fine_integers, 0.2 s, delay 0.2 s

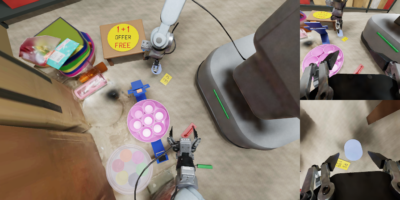R 213 -385 52, 0 0 -100, -57 -82 0, 90. L 274 24 272, -41 -73 -54, -91 39 16, 91. Camera 418 -16 937, -8 -19 -98, -92 39 0
21311,-38540,5211,-29973,9339,41,8983,27415,2357,27195,12787,-17750,4963,9077

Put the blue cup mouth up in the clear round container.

21318,-38604,4014,-29973,9320,9,9098,27419,2357,27198,12804,-17742,4965,9186
